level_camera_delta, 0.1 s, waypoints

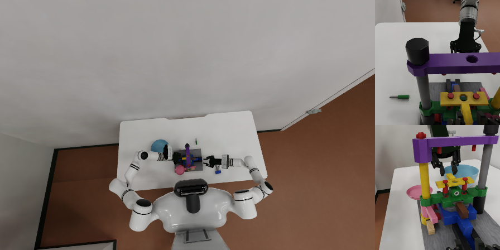R 125 1302 200, -86 49 11, 12 0 99, 24. L -56 1246 213, 72 69 5, 8 -1 -100, 25. Camera 1396, -1 93 36, 100 1 0

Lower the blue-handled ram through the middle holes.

R512502494518491486505 L477480499500500500502
